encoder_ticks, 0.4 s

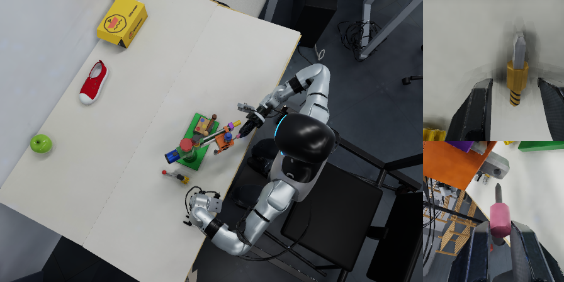R joints -29 -75 59 -28 105 8 27, 189 -35 87, 26 95 -20, 42 -29 -86, 12. L joints -25 77 -20 0 44 -56 -57, 221 272 17, 12 4 -99, -30 95 0, 32. Camera 156 274 1159, 11 -21 -97, -88 -47 0
1718,1190,2725,1732,3237,2139,2351,12,1766,2923,1818,2049,2548,1407,1404,32

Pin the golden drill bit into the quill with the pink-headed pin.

1718,1190,2725,1732,3237,2139,2351,0,1766,2917,1816,2054,2561,1406,1410,31
